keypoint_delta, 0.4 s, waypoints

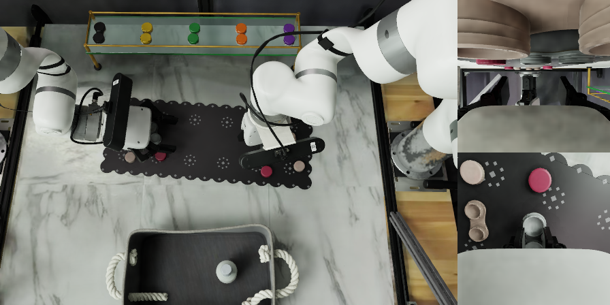R 76 936 364, 1 100 -1, -96 0 -27, 21. L -139 939 382, 94 34 -2, 2 0 100, 66. Camera 978, -1 94 34, 100 1 0

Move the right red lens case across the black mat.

R431497509482499518517499482 L500500500500500504500500495
